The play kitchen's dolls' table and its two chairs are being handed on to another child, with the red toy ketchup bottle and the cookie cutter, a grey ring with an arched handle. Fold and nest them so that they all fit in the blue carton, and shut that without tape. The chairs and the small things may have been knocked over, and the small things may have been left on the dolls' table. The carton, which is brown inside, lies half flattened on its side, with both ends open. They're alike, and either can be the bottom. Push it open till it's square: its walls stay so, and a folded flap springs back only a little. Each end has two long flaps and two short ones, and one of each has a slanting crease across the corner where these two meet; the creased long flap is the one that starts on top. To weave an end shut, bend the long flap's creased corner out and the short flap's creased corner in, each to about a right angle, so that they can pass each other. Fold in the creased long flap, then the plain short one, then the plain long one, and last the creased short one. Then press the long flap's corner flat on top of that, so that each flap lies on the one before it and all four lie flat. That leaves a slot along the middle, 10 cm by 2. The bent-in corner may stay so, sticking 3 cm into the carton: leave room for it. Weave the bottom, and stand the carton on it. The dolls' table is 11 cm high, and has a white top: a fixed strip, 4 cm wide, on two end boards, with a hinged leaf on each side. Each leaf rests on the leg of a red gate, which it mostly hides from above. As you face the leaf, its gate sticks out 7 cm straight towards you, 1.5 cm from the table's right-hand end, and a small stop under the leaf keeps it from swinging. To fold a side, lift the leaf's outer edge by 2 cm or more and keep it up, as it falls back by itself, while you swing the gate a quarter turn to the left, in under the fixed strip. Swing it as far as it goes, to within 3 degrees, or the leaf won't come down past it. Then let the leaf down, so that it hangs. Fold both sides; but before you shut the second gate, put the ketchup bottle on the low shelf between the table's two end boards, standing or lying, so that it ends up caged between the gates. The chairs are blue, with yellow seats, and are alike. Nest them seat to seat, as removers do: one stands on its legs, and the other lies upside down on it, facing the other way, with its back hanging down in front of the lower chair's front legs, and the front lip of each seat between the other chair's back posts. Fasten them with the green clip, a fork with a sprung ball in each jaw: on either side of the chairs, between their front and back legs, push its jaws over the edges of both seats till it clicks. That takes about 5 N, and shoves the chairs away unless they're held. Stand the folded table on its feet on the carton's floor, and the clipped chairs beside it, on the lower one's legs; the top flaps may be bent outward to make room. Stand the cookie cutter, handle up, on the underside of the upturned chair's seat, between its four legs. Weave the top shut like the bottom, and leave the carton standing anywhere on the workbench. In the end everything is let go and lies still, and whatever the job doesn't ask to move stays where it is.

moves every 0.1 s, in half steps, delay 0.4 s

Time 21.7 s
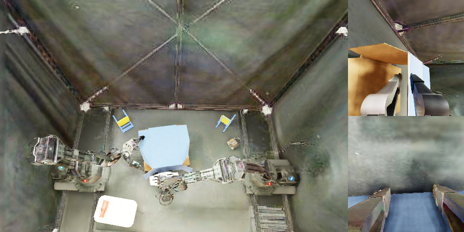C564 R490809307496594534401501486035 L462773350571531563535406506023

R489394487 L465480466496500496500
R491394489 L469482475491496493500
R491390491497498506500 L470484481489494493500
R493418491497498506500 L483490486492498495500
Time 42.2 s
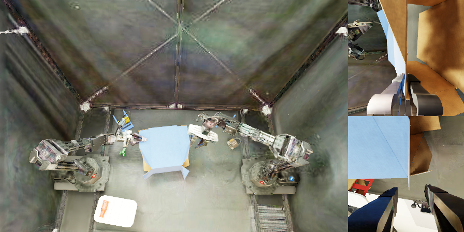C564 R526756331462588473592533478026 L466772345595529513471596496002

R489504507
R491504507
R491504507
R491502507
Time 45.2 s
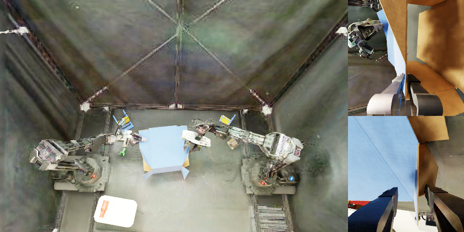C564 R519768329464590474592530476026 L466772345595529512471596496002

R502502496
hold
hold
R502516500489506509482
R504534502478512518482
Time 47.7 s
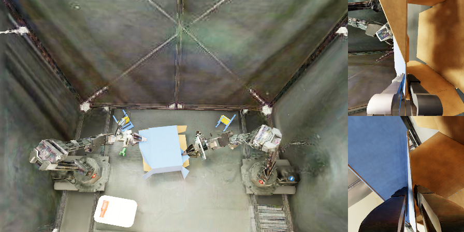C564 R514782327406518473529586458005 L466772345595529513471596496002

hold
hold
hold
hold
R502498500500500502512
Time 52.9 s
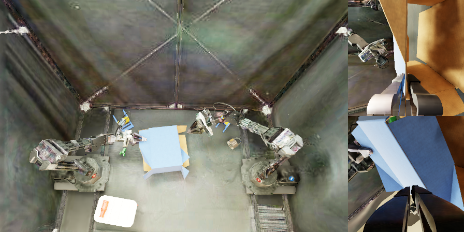C564 R520767356415549480553576463000 L466772345595529513471596496002

R479510584511504475500
R486534559508504485500
R490558537507504493500
R492570523504504496500
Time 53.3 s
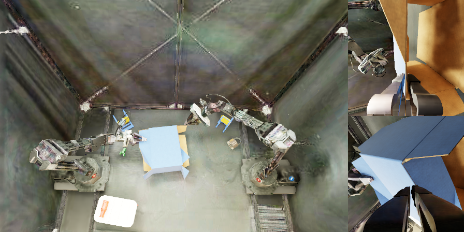C564 R517768369425564483565568465000 L466772345595529513471596496002

R494570517
R495570510
R499548488
R500524464
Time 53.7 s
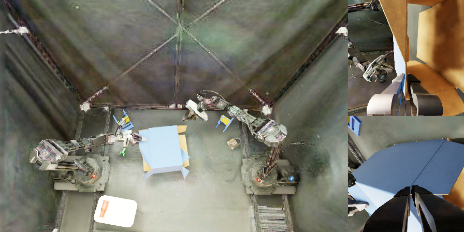C564 R515775377431571487571563467000 L466772345595529513471596496002

R500510448
R496498443
R492498445
R489500453
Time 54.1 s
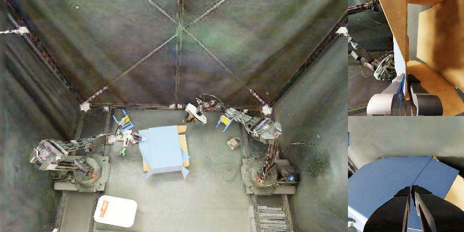C564 R516786377432572487571562466000 L466772345595529513471596496002

R486496464
R481496474
R476492481
R472490481
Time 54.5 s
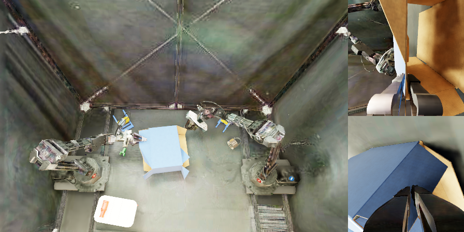C564 R517789367432572487571561466000 L466772345595529513471596496002

R475490485
R477490490
R477490492
R471490491
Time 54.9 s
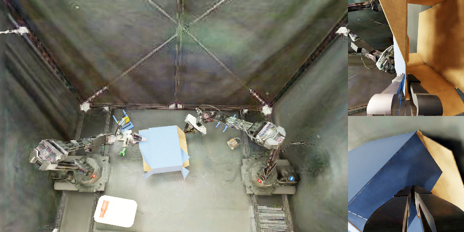C564 R515790363432572488571562466000 L466772345595529513471596496002

R469488493
R474490495
R478492498
R482494498
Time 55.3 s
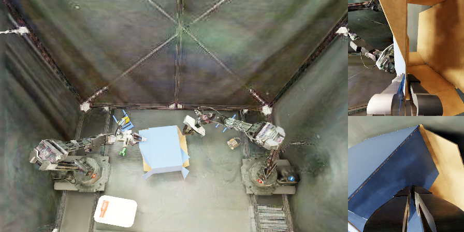C564 R513790361432572488571561466000 L466772345595529513471596496002

R482492500
R482494498
R484492500
R488496501
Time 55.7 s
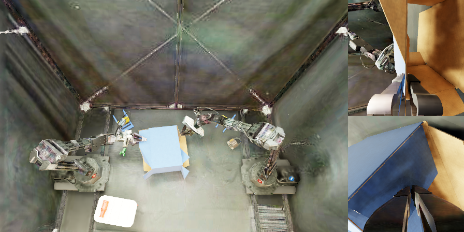C564 R512789360432572488571562466000 L466772345595529513471596496002

R490496501
R496498502
hold
hold
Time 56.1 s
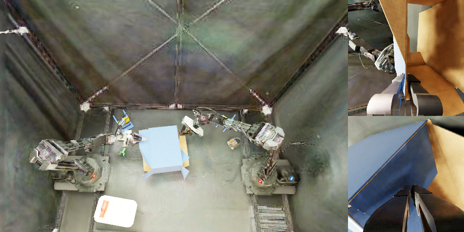C564 R510789360431572488571562467000 L466772345595529513471596496002

hold
hold
hold
hold
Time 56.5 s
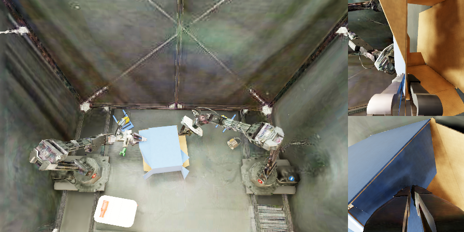C564 R509788360431571488571562467000 L466772345595529513471596496002

R520498500
R539496496500498502500
R550518481500498504500
R552540469498500504500
R543542470
R544546466
R546548465
R546546467
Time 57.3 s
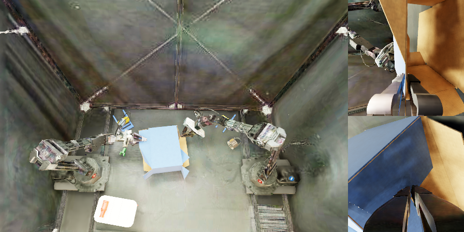C564 R513790357430570487570564468000 L466772345595529513471596496002

R535530478
R532528479
R532526481
R532526479500500496500
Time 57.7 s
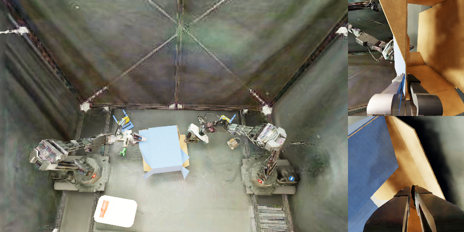C564 R519798352429569487569565468000 L466772345595529513471596496002

R532526483
R528524485
R526522485
R526520485498502496500
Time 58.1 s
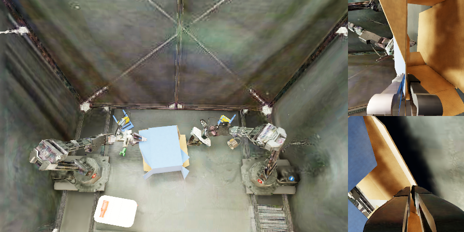C564 R523801349429569487569565468000 L466772345595529513471596496002

R526522485
R524520484
R522516486
R517514488
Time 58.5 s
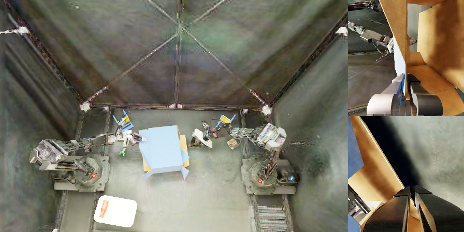C564 R525804348429570488569565468000 L466772345595529513471596496002

R515512490
R515512490
R515512488
R515512490
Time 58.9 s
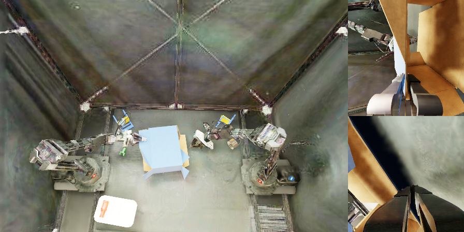C564 R527805347429570489569564467000 L466772345595529513471596496002

R511510491
R508506497
R504504498
hold
